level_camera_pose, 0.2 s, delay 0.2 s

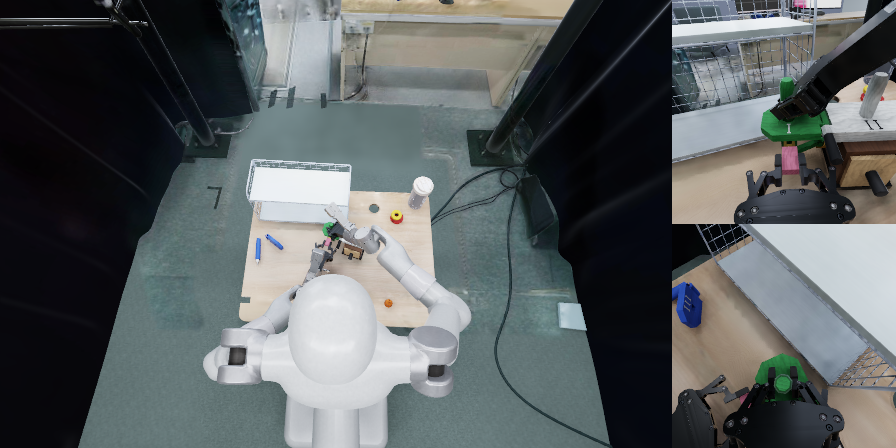R -28 1287 518, -51 71 49, 68 -2 74, 17. L -46 1332 458, 31 26 92, 95 0 -31, 20. Camera 1415, -1 92 38, 100 1 0
R493822379449571549568498574017 L489833365531526592595500469020

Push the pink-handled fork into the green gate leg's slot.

R493822379449571549568498574000 L489833366531526592595499468000
